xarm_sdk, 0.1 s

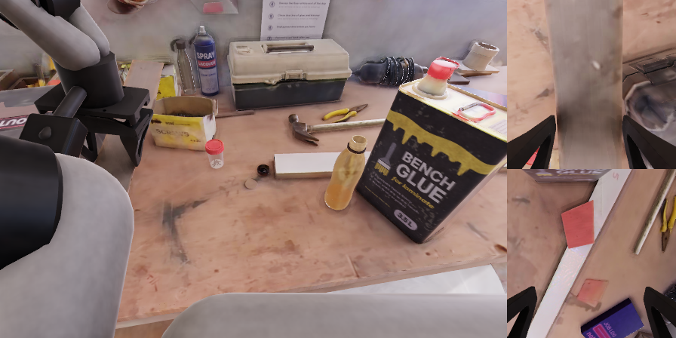R 472 -389 321, 9 20 -98, 86 49 18, 89. L 323 254 202, -5 14 -99, 0 99 14, 56. Base. Camera 64 59 439, 70 0 -71, 0 -100 0
right.set_servo_cartesian([472.1, -388.6, 320.7, 169.7, -7.1, 120.9])
right.set_gripper_position(840)
left.set_servo_cartesian([322.7, 253.7, 201.7, 172.0, -2.9, -179.4])
left.set_gripper_position(533)
base.move(0.0, 0.0, 0.0)

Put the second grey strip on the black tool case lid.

right.set_servo_cartesian([472.1, -388.7, 320.6, 169.8, -7.0, 120.9])
left.set_servo_cartesian([335.2, 266.6, 209.5, 173.1, -1.3, -171.4])
left.set_gripper_position(148)
